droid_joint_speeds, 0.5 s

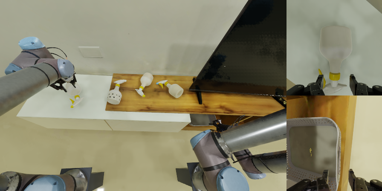R joints 14 -46 148 -190 -63 -167, 321 -581 273, 43 15 -89, -90 1 -43, 41. L joints 86 -80 107 -114 -92 144, 521 441 567, -4 -3 -100, 54 -84 0, 52. Camera 75 1 1177, 53 -4 -85, -4 -100 2

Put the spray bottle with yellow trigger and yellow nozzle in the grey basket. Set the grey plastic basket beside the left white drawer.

[0.03, 0.05, -0.04, -0.02, 0.00, 0.04, 0.54, 0.00, 0.00, 0.00, 0.00, 0.00, 0.00, 0.40]
